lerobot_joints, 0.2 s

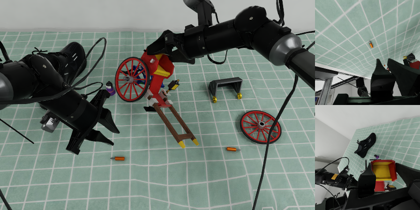R joints 19 126 -117 58 53 -24, 497 35 185, 29 80 -52, 46 -60 -66, 72. L joints -8 98 -64 -36 59 -52, 315 153 98, 1 -50 -87, 90 -38 22, 22. Camera 12 52 577, 63 -1 -77, -1 -100 1
{"right_j1.pos": 18.8, "right_j2.pos": 125.6, "right_j3.pos": -117.0, "right_j4.pos": 57.8, "right_j5.pos": 52.8, "right_j6.pos": -23.5, "right_grip.pos": 72, "left_j1.pos": -7.8, "left_j2.pos": 97.5, "left_j3.pos": -63.9, "left_j4.pos": -36.0, "left_j5.pos": 59.0, "left_j6.pos": -52.3, "left_grip.pos": 22}

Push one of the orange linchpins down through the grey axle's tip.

{"right_j1.pos": 18.8, "right_j2.pos": 125.6, "right_j3.pos": -117.0, "right_j4.pos": 57.8, "right_j5.pos": 52.8, "right_j6.pos": -23.5, "right_grip.pos": 32, "left_j1.pos": -8.2, "left_j2.pos": 99.8, "left_j3.pos": -66.4, "left_j4.pos": -31.7, "left_j5.pos": 63.3, "left_j6.pos": -61.4, "left_grip.pos": 21}
